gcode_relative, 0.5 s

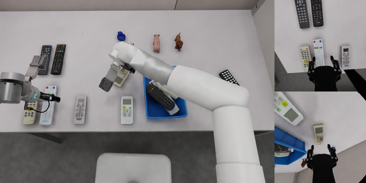R 563 7 84, 29 0 -96, 53 83 16, 63. L 426 329 62, 19 0 -98, -6 -100 -1, 68. Camera 148 -5 849, 36 -5 -93, -4 -100 3

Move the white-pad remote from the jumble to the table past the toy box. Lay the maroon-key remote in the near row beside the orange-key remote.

T1 G91 G1 X-22.1 Y-136.6 Z32.2 A11.8 B3.4 C-30.4 S63.0
T2 G91 G1 X54.3 Y-126.3 Z29.7 A-0.5 B-0.9 C-11.0 S69.8
